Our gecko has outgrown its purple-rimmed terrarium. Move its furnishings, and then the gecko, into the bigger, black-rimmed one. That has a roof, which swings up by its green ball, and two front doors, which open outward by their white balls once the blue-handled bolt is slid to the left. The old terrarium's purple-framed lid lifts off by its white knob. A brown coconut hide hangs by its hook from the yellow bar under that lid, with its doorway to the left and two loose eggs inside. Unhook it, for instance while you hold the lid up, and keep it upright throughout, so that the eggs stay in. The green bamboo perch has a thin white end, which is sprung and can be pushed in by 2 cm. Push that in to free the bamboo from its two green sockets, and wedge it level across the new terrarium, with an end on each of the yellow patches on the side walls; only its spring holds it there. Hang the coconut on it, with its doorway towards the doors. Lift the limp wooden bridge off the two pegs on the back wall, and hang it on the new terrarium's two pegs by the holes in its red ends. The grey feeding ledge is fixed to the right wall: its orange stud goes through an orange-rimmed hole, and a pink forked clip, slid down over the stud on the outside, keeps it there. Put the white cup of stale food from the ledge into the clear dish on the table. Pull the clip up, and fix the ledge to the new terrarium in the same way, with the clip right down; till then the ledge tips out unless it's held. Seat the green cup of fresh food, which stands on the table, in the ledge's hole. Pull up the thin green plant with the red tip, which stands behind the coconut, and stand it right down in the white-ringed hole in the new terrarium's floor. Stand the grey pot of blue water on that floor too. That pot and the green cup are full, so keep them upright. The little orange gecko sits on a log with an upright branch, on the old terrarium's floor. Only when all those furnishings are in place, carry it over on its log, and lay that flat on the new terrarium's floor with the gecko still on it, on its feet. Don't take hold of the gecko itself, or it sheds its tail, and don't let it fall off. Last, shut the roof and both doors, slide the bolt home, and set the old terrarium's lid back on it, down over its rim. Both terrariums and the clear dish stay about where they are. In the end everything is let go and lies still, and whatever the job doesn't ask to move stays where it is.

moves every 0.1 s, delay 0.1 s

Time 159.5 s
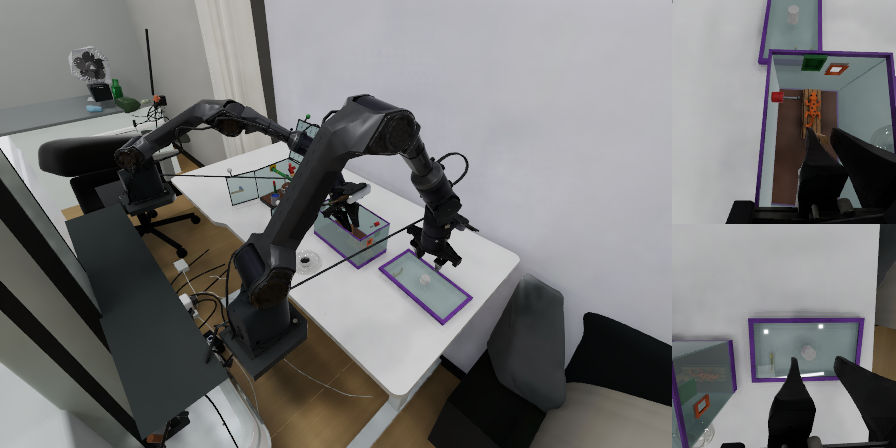C538 R561643394512597520563508423047 L513645432537586463428501431025

hold
hold
hold
L499500500500500500481
L499500500500500500481
L499500500500500500492
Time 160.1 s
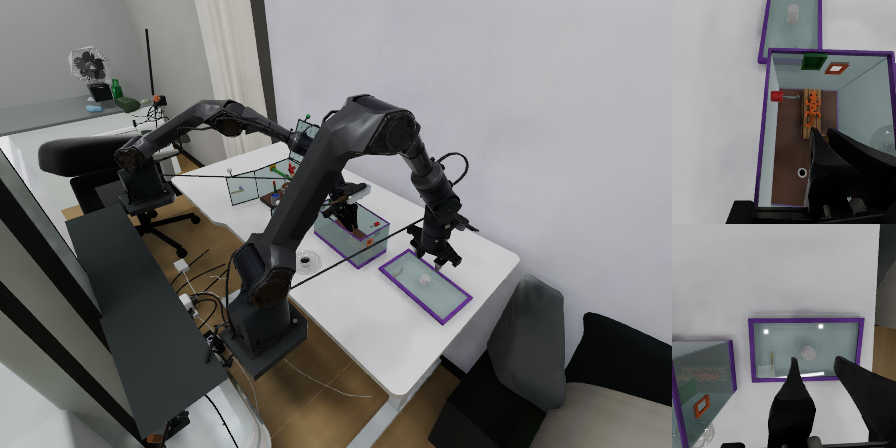C538 R561643394512597520563508423047 L513645432537586463428501431009

hold
hold
hold
L498494502
L496487504
L492477508
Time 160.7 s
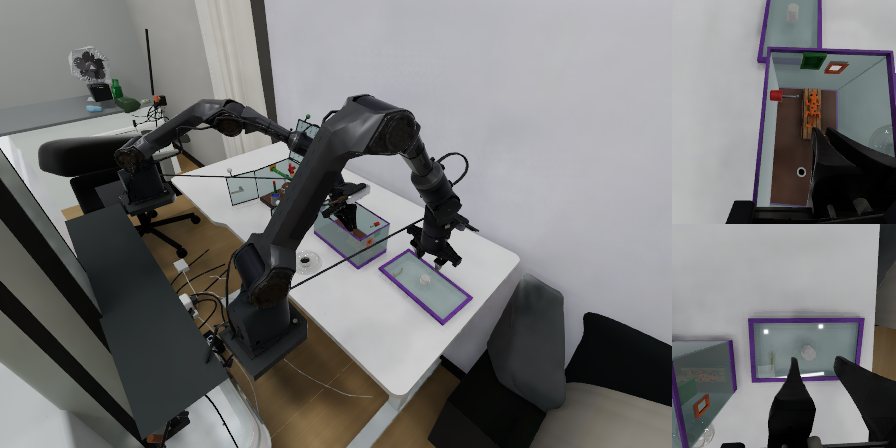C538 R561643394512597520563508423047 L512645432536586463428501431009

L490467512
L486458518
L484453523500498500491
L480451525500497500491
L479450526500496500491
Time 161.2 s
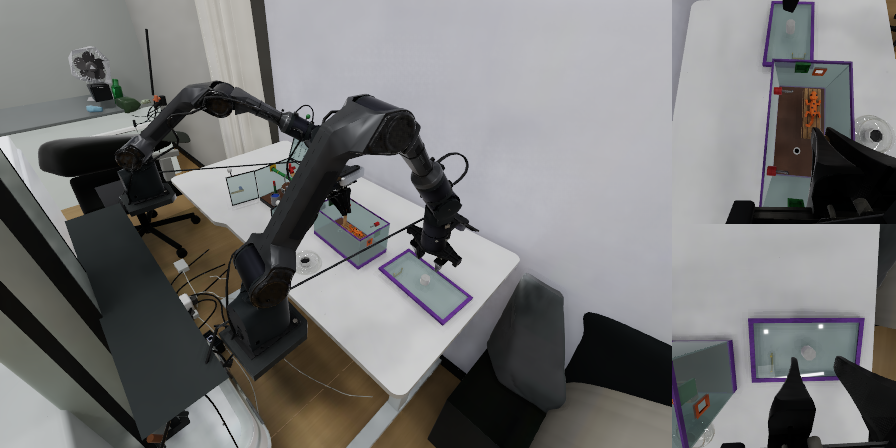C538 R561643394512597520563508423047 L507629438537585464429501430009

L471454526500493500491
L463459526500489501491
L451470522500481501491
L445479520500474500491
L441485520500469499491
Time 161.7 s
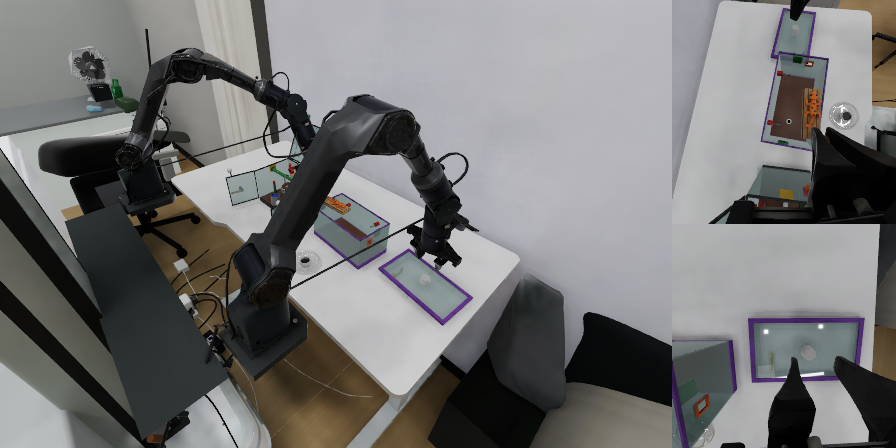C538 R561643394512597520563508423047 L489614446541586471442500419010

L441487519500467499491
L442486519500467498491
L442486519500468498491
L441490519500470498491
L440494519500472497491
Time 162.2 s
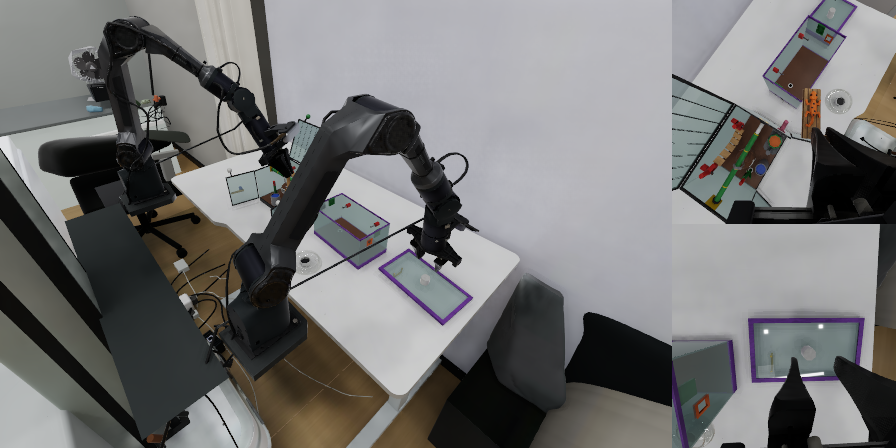C538 R561643394512597520563508423047 L462609452549587491482500402010

L440500519500475498491
L441504521500477498491
L443509522500479498491
L444514523500479497491
L464531518500483497491
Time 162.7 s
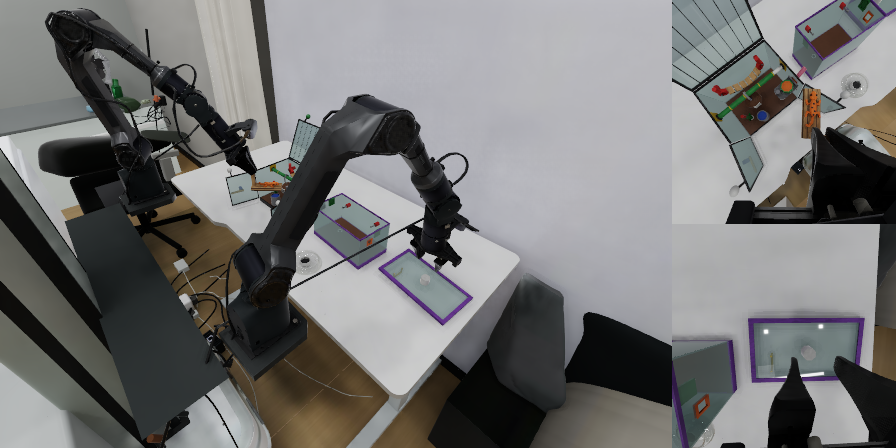C538 R561643394512597520563508423047 L435613459549587507514500401010

L483546514500486498491
L503555510501490497491
L513559508502491497491
L524550511502494497491
L531540516502496497491
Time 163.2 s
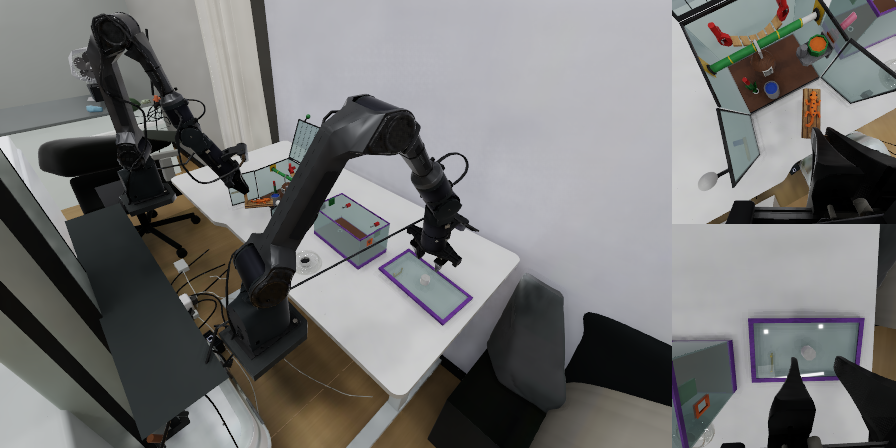C538 R561643394512597520563508423047 L431635463547587515529501404010

L538523523501498496491
L541511527501499496491
L540504528500501497491
L538503527
L533504524
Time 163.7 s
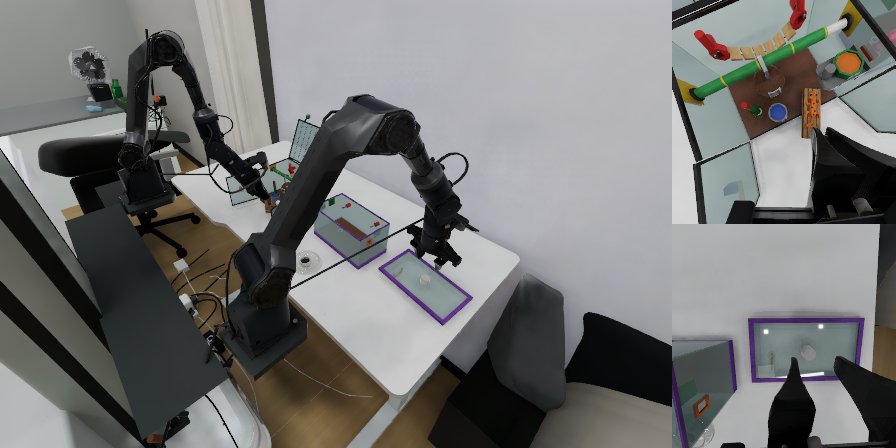C538 R561643394512597520563508423047 L446641472550585516530501405010

L530504522
L521503517
L514503512
L508502507
L505502504
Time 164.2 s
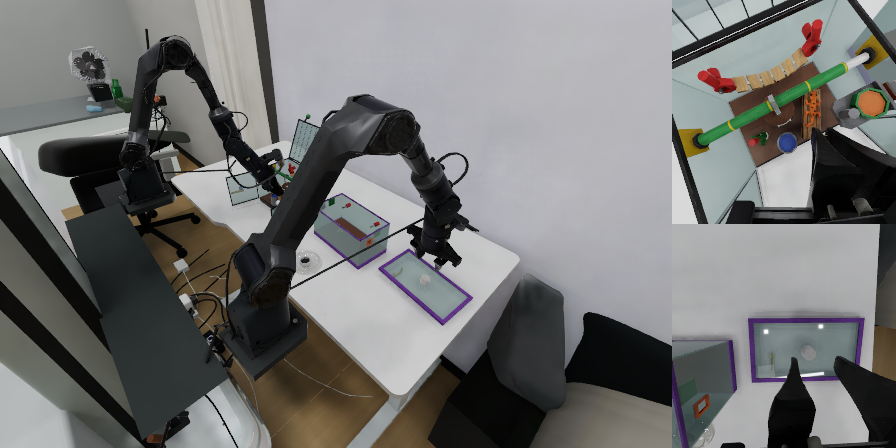C538 R561643394512597520563508423047 L454643478549586516530500404010

L503501503
L503501502
L503501503
L502501502
L501500501
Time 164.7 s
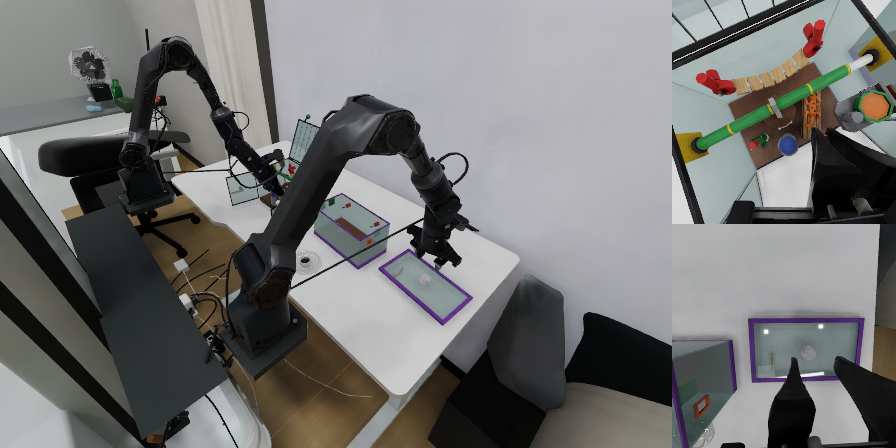C538 R561643394512597520563508423047 L454643478549586515530500405010

hold
hold
L501503502
L500506503
L500507503
L501506503
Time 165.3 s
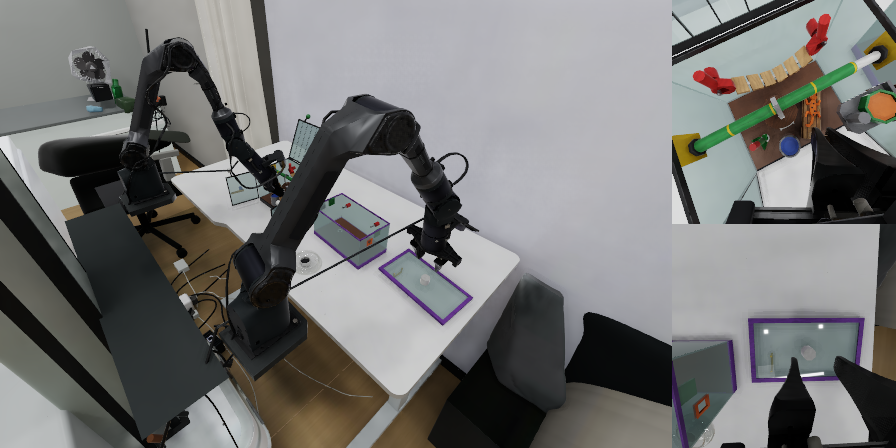C538 R561643394512597520563508423047 L454645479548587515530500405010

L503503503
L502502502
L501501501501501499514
L500501500501501499510
L500501500500501499507
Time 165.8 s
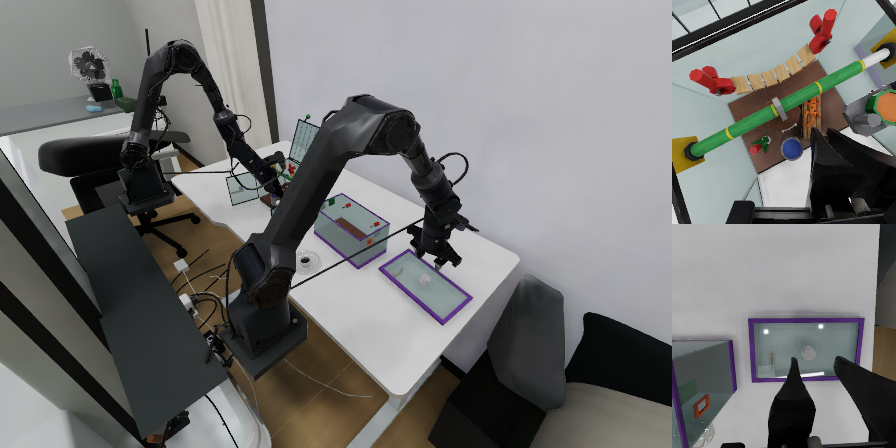C538 R561643394512597520563508423047 L455646480549586515530500404019

hold
hold
hold
hold
hold
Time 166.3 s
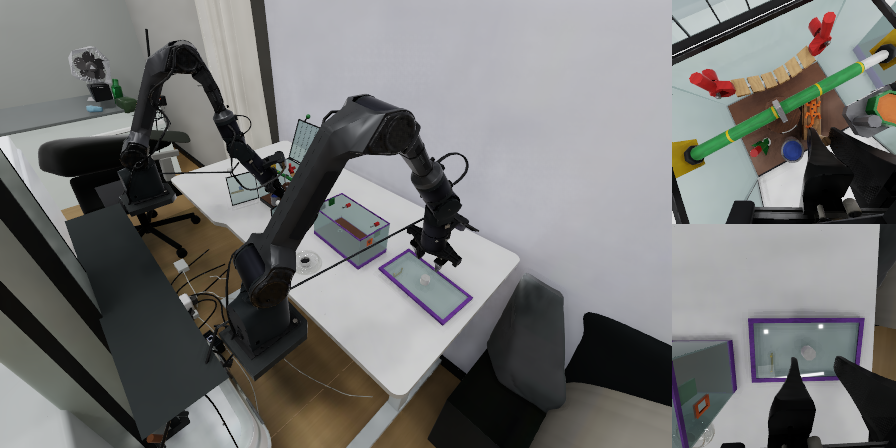C538 R561643394512597520563508423047 L455645480550585515529500404019

L498501499
L498501499
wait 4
R500519498500501501500 L490484495
R500539497 L481467490
R501542497 L483451479499501500500
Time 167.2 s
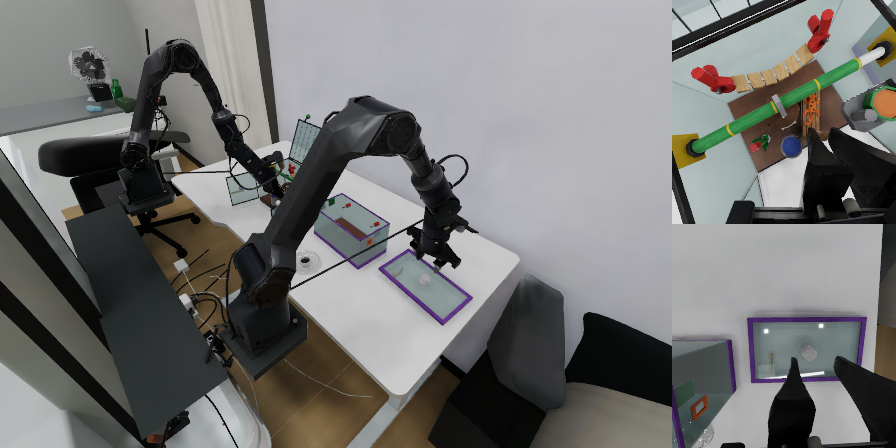C538 R560648393510598519563509422047 L452642478550585515529500404019

R503534499 L489445470497501501500
R504519501 L497449460493494504500
R505510502 L500459458490488507500
R505504502 L501471469493486507500
R505501502 L506480476494476507505
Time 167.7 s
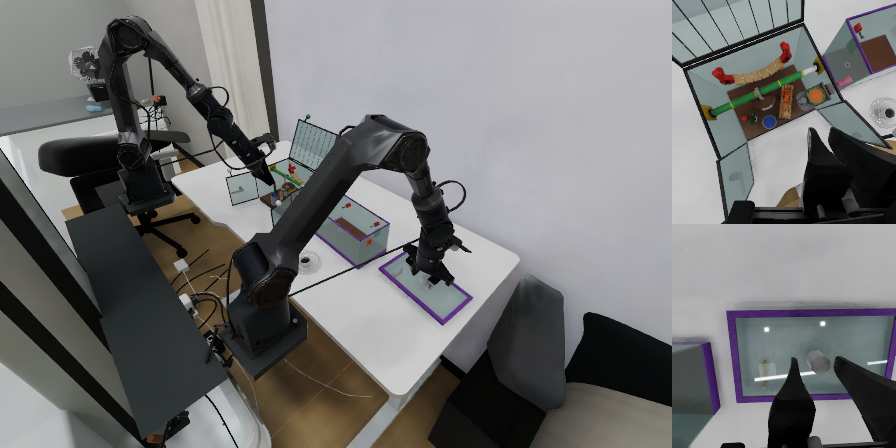C538 R560658393510598519562509422047 L449624465544589511537493407019

R504499501 L509485477493467507505
R503499501 L511489476491460508507
R503499501 L510493475488458509505
R503499501 L508497475486458510506
R503499500 L507498473485458510500
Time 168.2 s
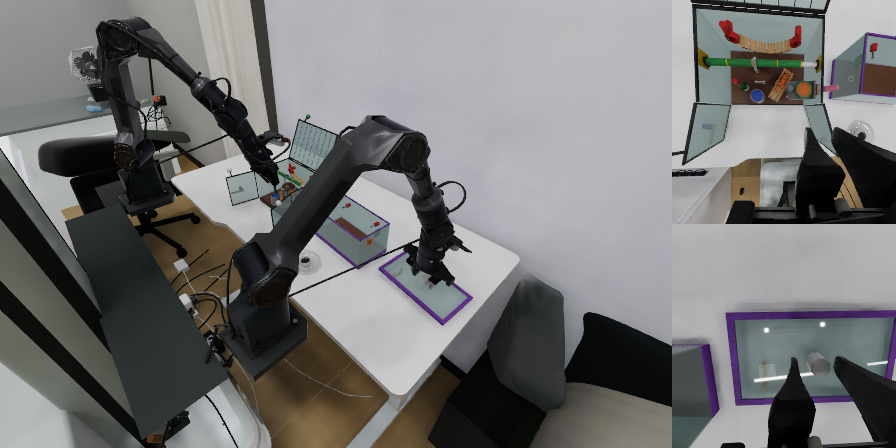C538 R560658393511597520562509422047 L454620455527595518578490438029

R502500500 L507498471484458511506
L507497470484458511505
L506500469483458511506
L506504468483459511500
L503515475487471508500
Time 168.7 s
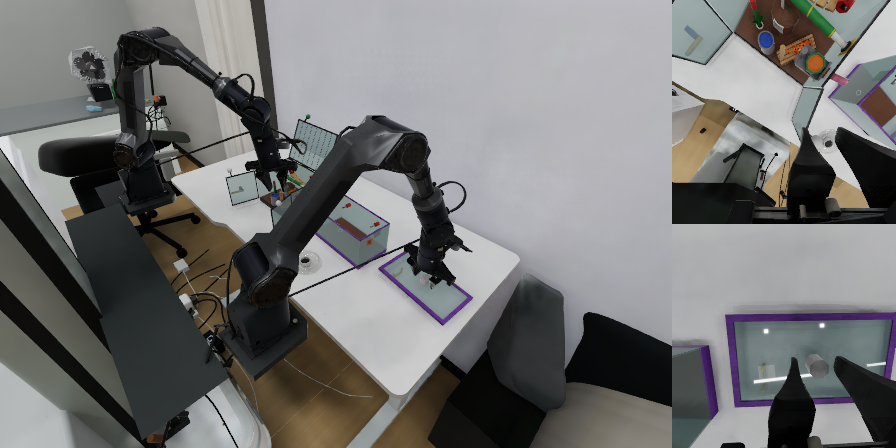C538 R561657393511597520562509422047 L458621445507600507600494494038

L501523483492483506500
L500521490496492503500
L502515493498496501500
L503506495
L501502495
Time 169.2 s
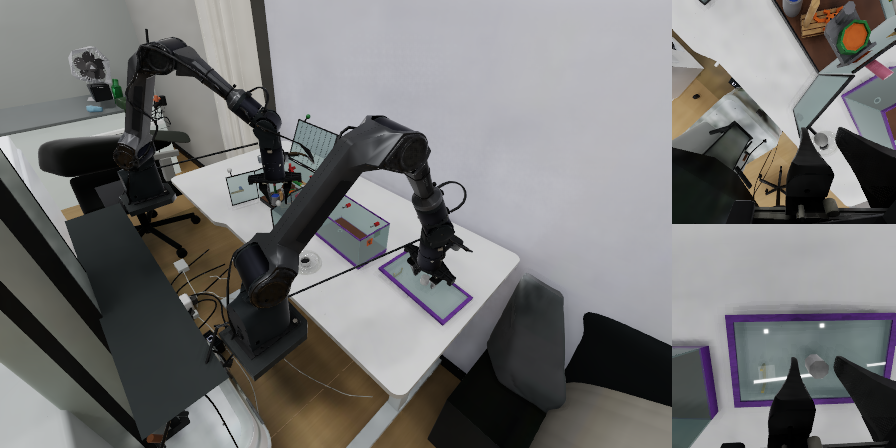C538 R561657393511597520562509422047 L459628442501600502599499510038

L500500495
L499499496
L499499496
L499499496
L499499496
L500499497
L500499498
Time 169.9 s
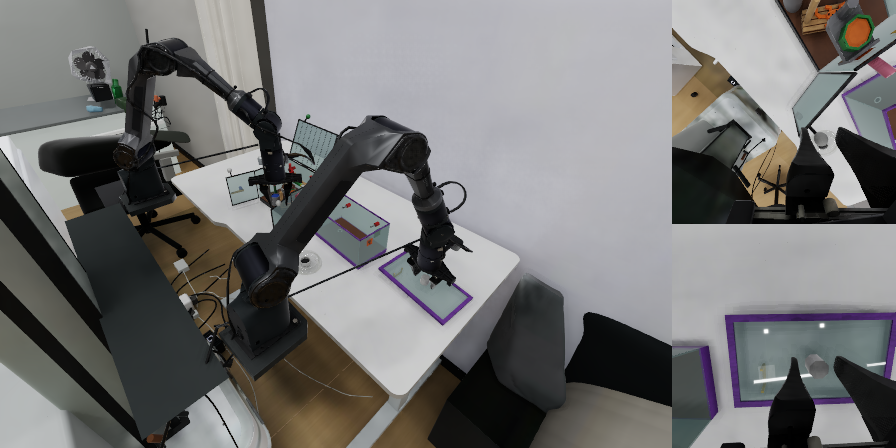C538 R561658393511597520562509422047 L459628441501600501599499511038

hold
hold
hold
R500500500500501500460 L500499500500500500471
R500500500500501500460 L500499500500500500471
R500500500500501500466 L500500500500500500484
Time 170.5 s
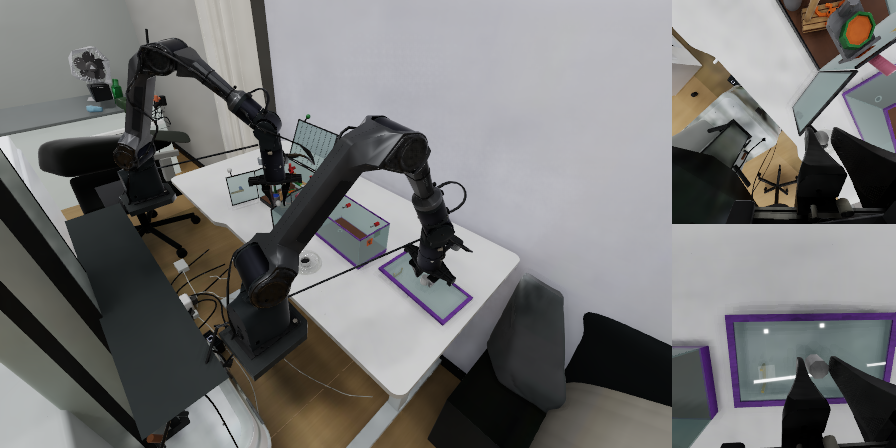C538 R561658393511597520562509422022 L459628441501600501599499511016

R500500500500500500479 L501499500500500500494
R499500500500500500479 L500500500500500500494
R500500500500500500479 L500499500500500500494
R499478500499500499490 L487500507500509500504
R499457500498500498490 L473500513500517500500
R498439500497500498490 L466501523501524501500
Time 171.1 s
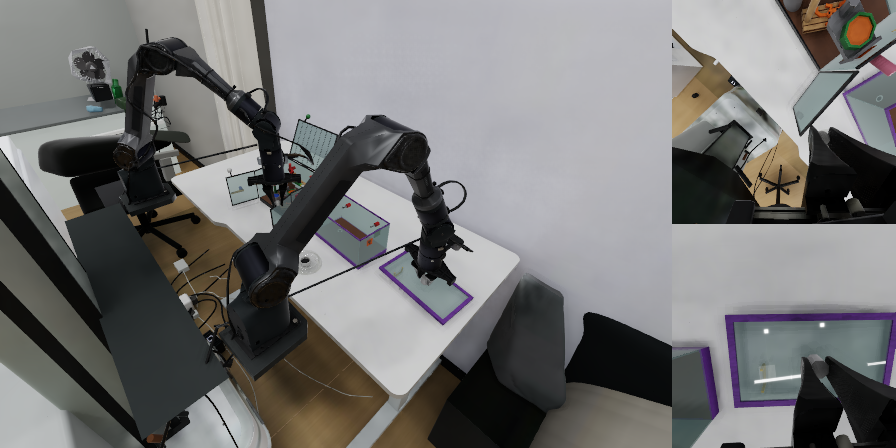C538 R562653393514597519561507421022 L456628442501600500600499504016

R496431500497498498490 L466501530501525501500
R490433501496498498490 L472500537501526501500
R486435502496498498490 L476500543501526501500
R470450512496498499490 L486500547501527500490
R456465522497498500490 L494500548501527499490
